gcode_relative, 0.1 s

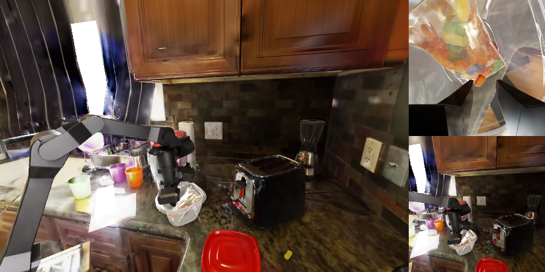R 385 83 81, 7 -3 -100, -42 -91 0, 25. Camera 223 -399 449, 51 82 -26, 85 -53 -3

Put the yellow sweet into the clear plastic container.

G91 G1 X1.2 Y-15.7 Z12.9 A-0.4 B-1.6 C1.6 S24.7
